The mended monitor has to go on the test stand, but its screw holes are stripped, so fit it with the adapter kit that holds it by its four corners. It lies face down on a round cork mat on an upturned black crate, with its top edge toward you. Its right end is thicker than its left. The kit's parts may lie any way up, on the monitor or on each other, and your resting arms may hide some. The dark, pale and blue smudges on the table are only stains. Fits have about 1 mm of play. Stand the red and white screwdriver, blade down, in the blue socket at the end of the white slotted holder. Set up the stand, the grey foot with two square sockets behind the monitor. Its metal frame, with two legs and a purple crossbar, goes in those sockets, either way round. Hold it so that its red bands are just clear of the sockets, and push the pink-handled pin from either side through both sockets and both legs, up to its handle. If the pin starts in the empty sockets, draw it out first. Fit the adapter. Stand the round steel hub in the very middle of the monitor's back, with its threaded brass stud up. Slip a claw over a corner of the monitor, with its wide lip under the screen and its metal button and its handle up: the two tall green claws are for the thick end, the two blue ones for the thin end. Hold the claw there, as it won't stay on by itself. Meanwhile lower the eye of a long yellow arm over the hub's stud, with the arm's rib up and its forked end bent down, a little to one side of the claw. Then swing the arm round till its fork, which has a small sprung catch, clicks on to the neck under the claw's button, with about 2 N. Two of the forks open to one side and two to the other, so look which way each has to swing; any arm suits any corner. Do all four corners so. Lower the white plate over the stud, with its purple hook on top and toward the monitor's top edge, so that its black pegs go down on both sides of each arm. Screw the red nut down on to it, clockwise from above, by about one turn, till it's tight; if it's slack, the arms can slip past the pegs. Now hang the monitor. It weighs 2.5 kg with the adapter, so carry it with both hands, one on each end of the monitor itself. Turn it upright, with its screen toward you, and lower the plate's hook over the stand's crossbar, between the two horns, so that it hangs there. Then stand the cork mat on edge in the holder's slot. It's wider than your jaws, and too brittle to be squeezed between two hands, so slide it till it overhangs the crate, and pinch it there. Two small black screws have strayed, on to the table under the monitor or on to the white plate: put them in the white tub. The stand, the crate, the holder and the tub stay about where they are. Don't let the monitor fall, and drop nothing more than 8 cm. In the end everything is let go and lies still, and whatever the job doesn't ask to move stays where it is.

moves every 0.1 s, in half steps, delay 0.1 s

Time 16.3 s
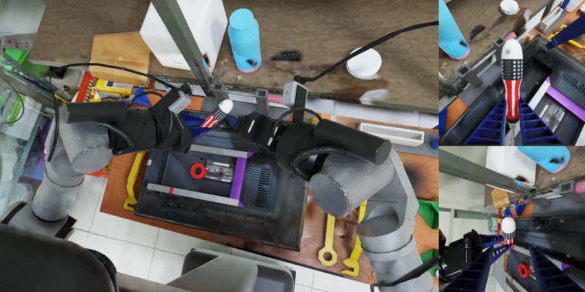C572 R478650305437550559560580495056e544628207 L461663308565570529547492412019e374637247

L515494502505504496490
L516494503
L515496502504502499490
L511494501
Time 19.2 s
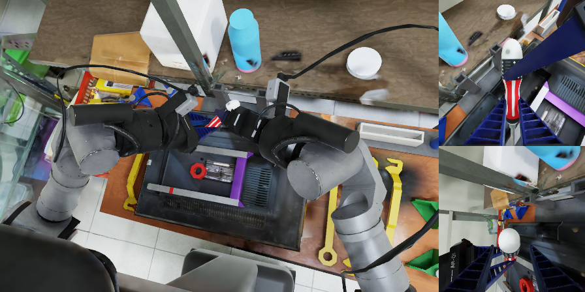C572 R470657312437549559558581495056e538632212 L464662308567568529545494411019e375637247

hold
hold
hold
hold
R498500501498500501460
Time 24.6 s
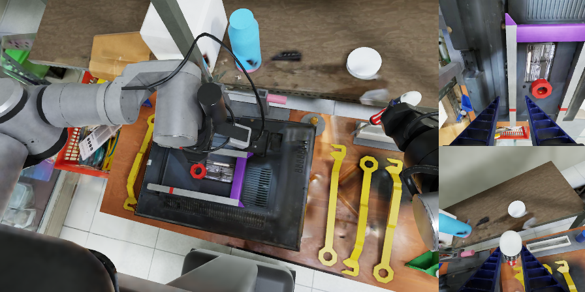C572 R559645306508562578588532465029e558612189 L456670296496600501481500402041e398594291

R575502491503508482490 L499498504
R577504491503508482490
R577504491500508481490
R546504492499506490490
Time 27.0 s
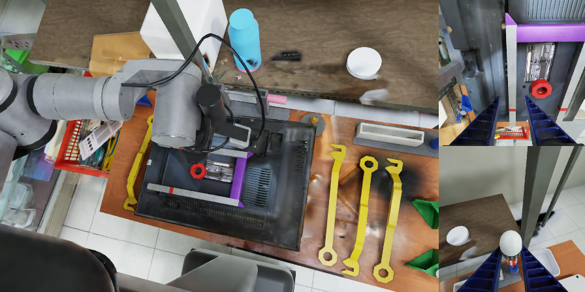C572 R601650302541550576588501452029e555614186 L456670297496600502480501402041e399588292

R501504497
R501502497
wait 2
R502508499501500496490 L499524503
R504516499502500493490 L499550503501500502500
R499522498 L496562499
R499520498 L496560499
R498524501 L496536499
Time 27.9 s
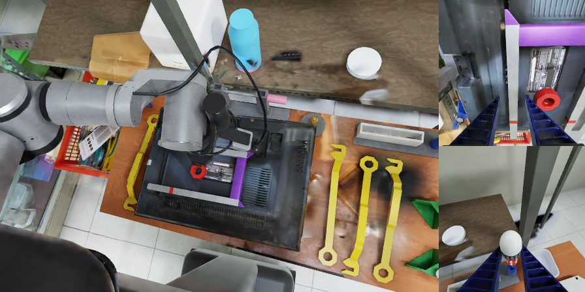C572 R602653302542548577588499452029e553616186 L456679297495600502480501402041e400592291

R498530501 L497512497
R501542502
R501544502
R500538500
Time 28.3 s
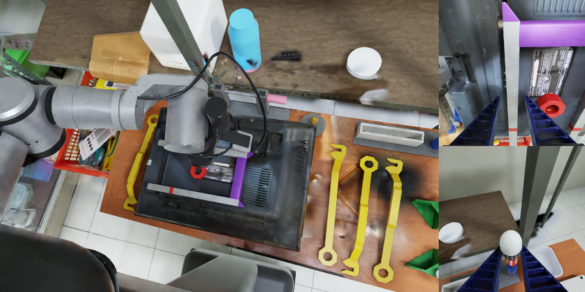C572 R602661302542548577588499452029e551619186 L455682297495600502480501402041e400594290

R499528503
R499524503
R499522503
R501518502
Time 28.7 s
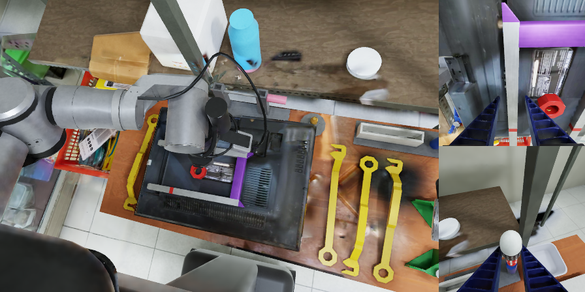C572 R602667301542548577588499452029e549621187 L456682297495600502480501402041e400594290

R501508502
R499506503
R499508503
R499510503
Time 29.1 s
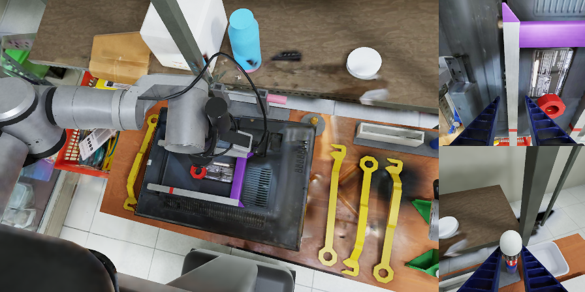C572 R602669301542548577588499452029e548622188 L456682297495600502480501402041e400594290

R499510503
R499510503
R499506503
hold
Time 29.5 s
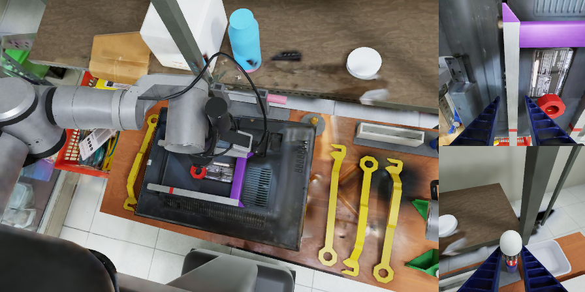C572 R602672301542548577588499452029e548623188 L456682297495600502480501402041e400594290

hold
hold
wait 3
R500500500500500500517 L500500500501500502460
R500500500500500500517 L500500500501500502460
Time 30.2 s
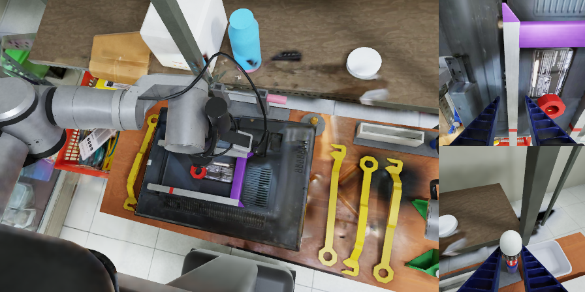C572 R602672302542548577588499452030e548623188 L456682297495600502480501402033e400594290

R500500500500500500513 L501500502502500499474
L499500503502500499486
L499500503500500500485
L501500502500500500485
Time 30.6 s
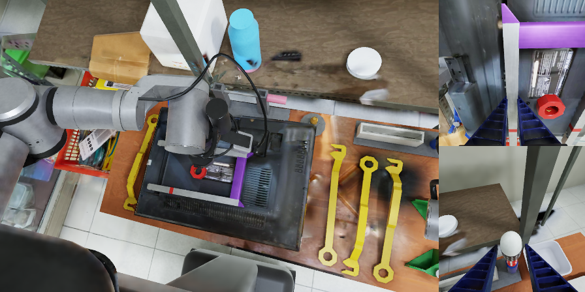C572 R602672302542548577588499452044e548623188 L456682297495600502481501402016e400594290

hold
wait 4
R494494487 L500484500
R488486476 L500470500
R488484474 L501466497
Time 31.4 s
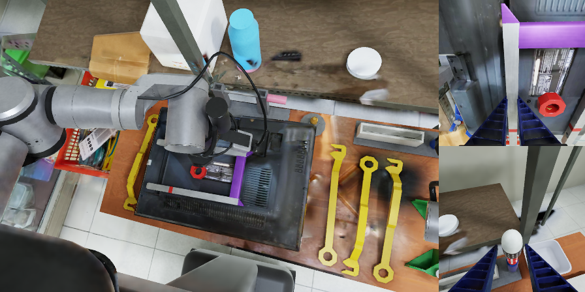C572 R601671300542548577588499452044e547623187 L455681297494600503481502402016e400593291

R493490485 L503478495
R496494489 L503484495
R496492487 L503482495
R496492487 L501482497
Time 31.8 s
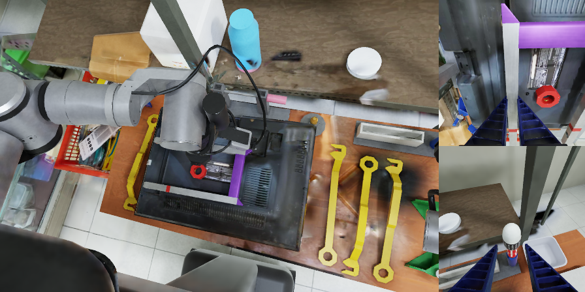C572 R599669297542548577588499452044e547622183 L455677297494600503481502402016e400591291

R497494490 L501484496
R497494490 L501486496
R497494490 L503486495
R497494490 L501486496
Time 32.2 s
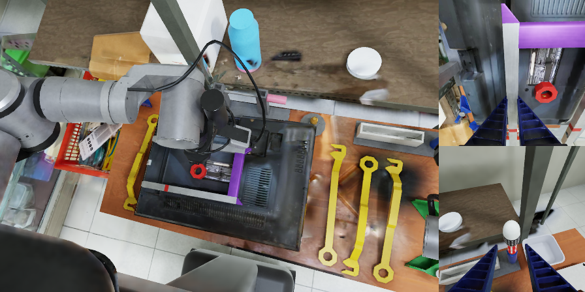C572 R598668295542548577588499453044e546622181 L455674297494600503481502402016e399590292

R498496492 L501488496
R498498494 L501492496
L503496495
L503496495
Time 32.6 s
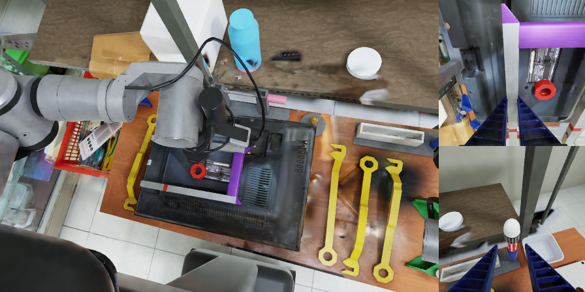C572 R597667294542548577588499453044e546621180 L455672297494600503481502402016e399589292

L501496496
L501498496
hold
hold
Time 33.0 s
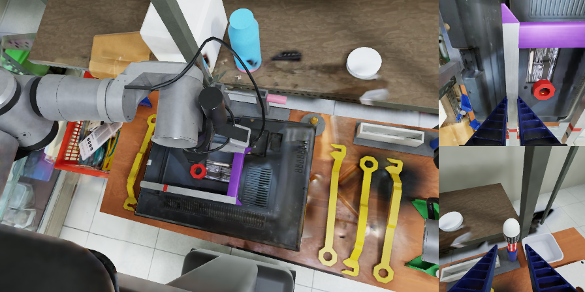C572 R598667294542548577588499452044e546621180 L455672297495600502481501402016e398588292

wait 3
R504480507499504511500 L505486509504496492490
R509462514498508520500 L510472518508490485490
R512434526499512523500 L513460527512482477490
R513430527497514530500 L515454529515480474490
R506430532497514532500 L516450531515480474490
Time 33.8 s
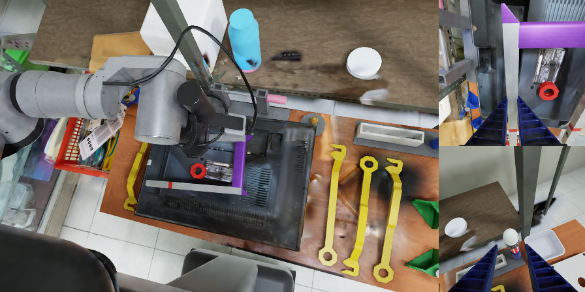C572 R599659296539557572583512445044e552617184 L457665302506599509491510401016e392586293

R501438529497516532500 L517450528514482472490
R479458527495516531500 L516450531514480472490
R465470528495516531500 L515450529514480472490
R444492528494516529500 L517452528513482473490
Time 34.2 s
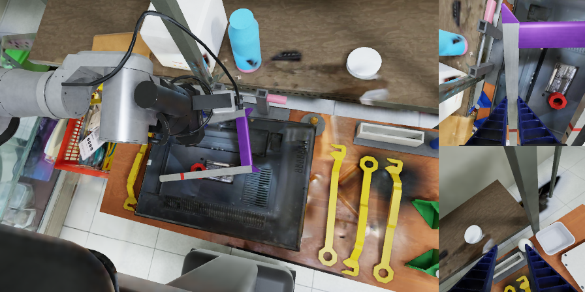C572 R596649301532568565570529435044e559611195 L460655308523595523510521403016e383583292

R437504526493516525500 L514456525511484476490e469508493
R446508521495508518500 L512468519509488482490e479512494
R448510520495506516500 L509474516508488485490
R436518518494510521500 L508472518509486482490
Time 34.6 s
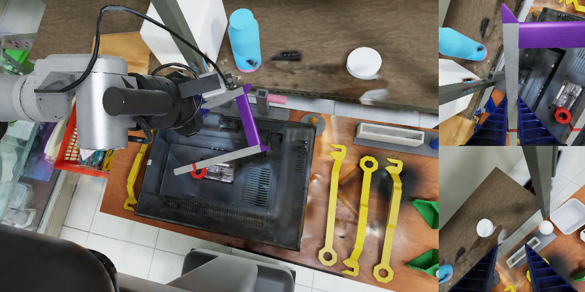C572 R585650306526576559557537427044e560611204 L463647314534588533524526407016e377583291

R429520520494512521500 L510470520511488482490
R456512514497506511500 L507482510505494490490
R457510516497504511500 L505484511505492488490
R444516515495510516500 L506480519509488482490
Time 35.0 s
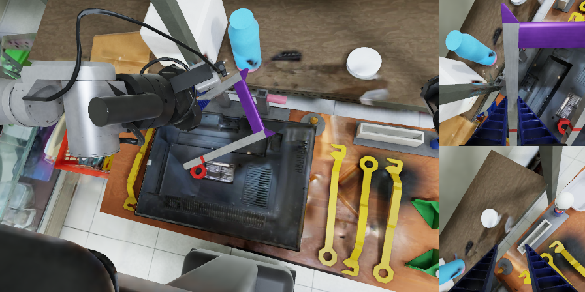C572 R574654308521581554547541422044e558614210 L464642317539582541534528410016e374584290

R431520520493510519500 L506476519511486482490
R458512513495506512500 L505486509505492490490
R458512513495506512500 L505488509505494490490
R442518516495512518500 L503486518510488484490
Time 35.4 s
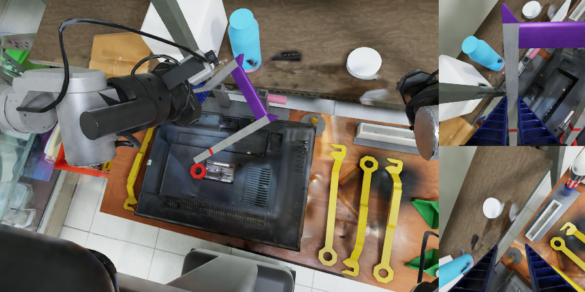C572 R563657311515585550536542417044e554616217 L465638320543576549544530415016e372585289

R429522520494510521500 L503484518511486482490
R460512512497506511500 L502492508505492490490
R460512512497506511500 L501494510505492490490
R443518513495510516500e489502524 L501492516510488484490
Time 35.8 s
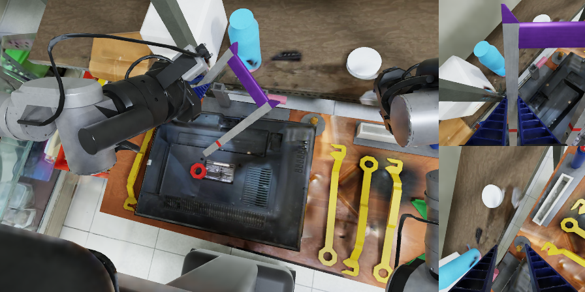C572 R553660314508588546525543413044e551619222 L465636324546568557554530421016e370588288

R430520518494512521500e486502529 L500494515511488482490
R460512512495506512500 L500498506505494490490
R457512511495504512500 L501502504505492490490
R442518514495510518500 L500496513510488484490
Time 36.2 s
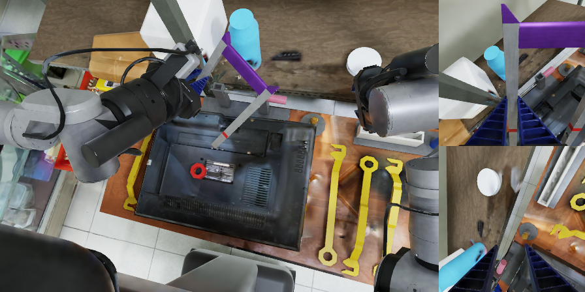C572 R542664316501590543514542410044e548620226 L464634327547559565563529428016e368592286

R428522518494512521500 L499502511507488483490
R459512511495506512500 L500502506505492490490
R460512512495506512500e495496516 L502502506505492490490e503532489
R444518515493510517500e488500521 L500498513510488484490
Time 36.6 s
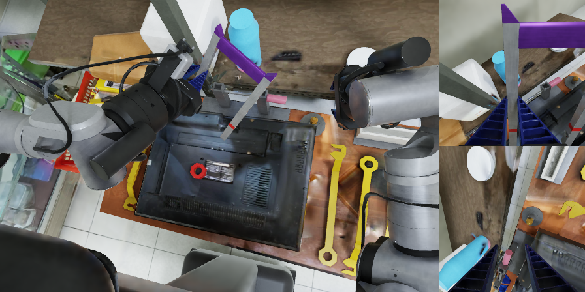C572 R531667319493592540502540408044e543622231 L464634329547551572571527435016e368597284

R432520517493510519500 L498500513509486482490
R455512512497506511500 L500502506505492490490
R457512511497506511500 L500504506505492490490
R444516515495512518500 L498500513510486484490
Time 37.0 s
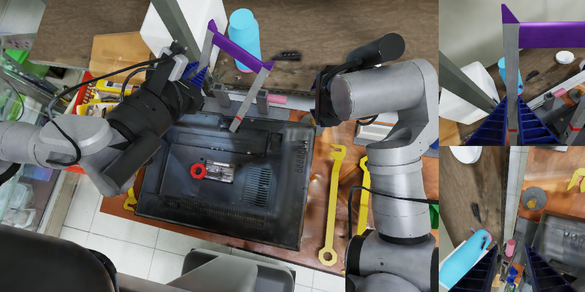C572 R520671322485592537491536407044e539623234 L464633332545542579579523442016e368604282

R432520517494512521500 L498504513510486484490
R438520517493510519500 L498504515511484482490
R448516514495508516500 L497504516512482479490
R464510511497506509500 L497508509508486485490
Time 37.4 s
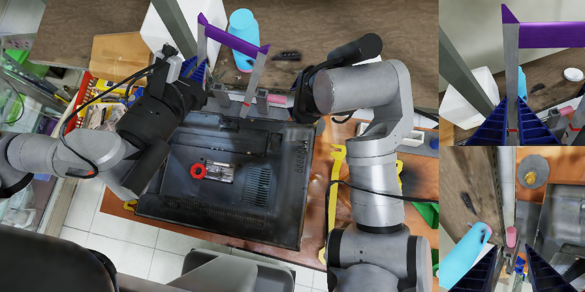C572 R508675325476591534479530407044e533625237 L463632335541529587587516454016e371611278

R483504505 L498506513510484484490
R495500504 L497502518516480478490
L497508516516480476490
L497510516512480479490
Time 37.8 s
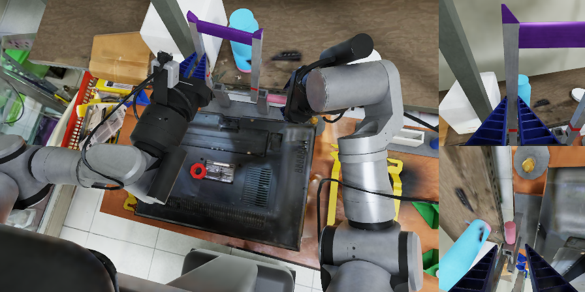C572 R504675325474590534476528407044e531626238 L462632338532514594594507467016e375619274

L499514511507488489490
L501518504e507518483
L500514500e500514485
L500510500501500497490
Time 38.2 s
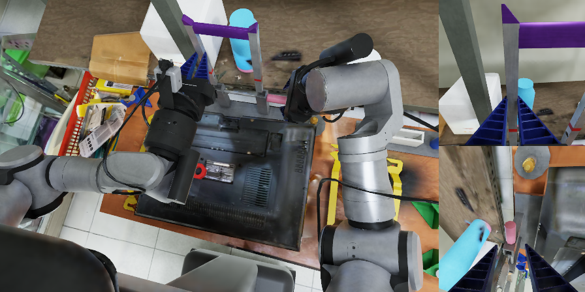C572 R504675326474590534476528407044e531626238 L462635340526509596597501474016e379624271

L501508502
L502510499
L504512499501500497490
L504508499
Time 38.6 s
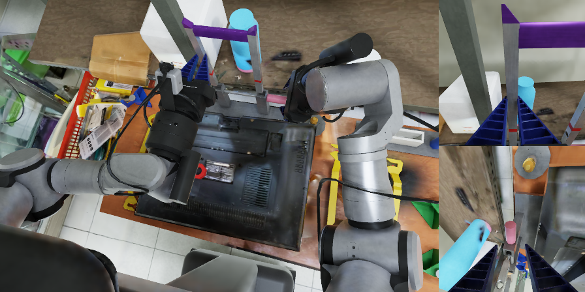C572 R504675326474590534476528407044e531626238 L461637340526508596597500474016e379625270

L504504499
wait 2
L504498499
L504498499
hold
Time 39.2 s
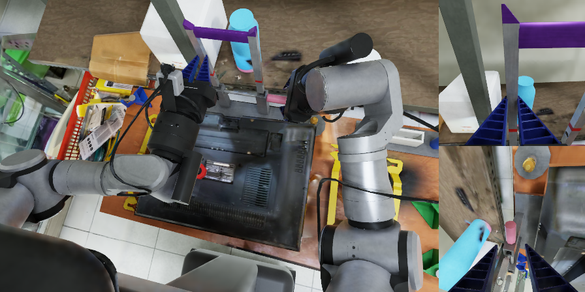C572 R504675326474590534476528407044e530626239 L462638340525507596597500474016e379625269

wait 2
R495516506 L501506502
R489532512 L499512503498498501490
R492524507 L499510503
R494520506 L498508501
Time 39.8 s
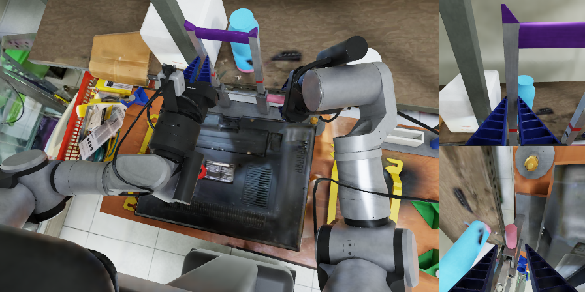C572 R503679327474590534476528407044e529626239 L462639340525508596597500475016e380626269

R492524509 L498508501
R490526507 L498508501
R494520506 L500508500
R495514506 L500506500
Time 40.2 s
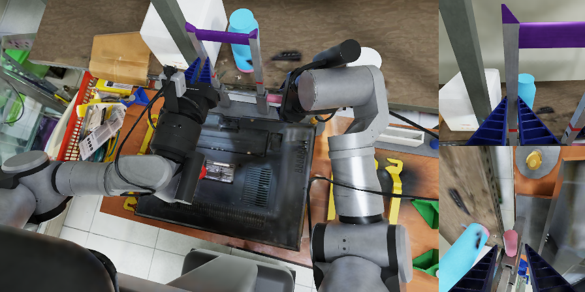C572 R502684329474590534476528407044e527626240 L462641341525508597597500475016e380626268

R495512504 L500506500
R495512504 L500504500
R497512503 L500504500
R498506501
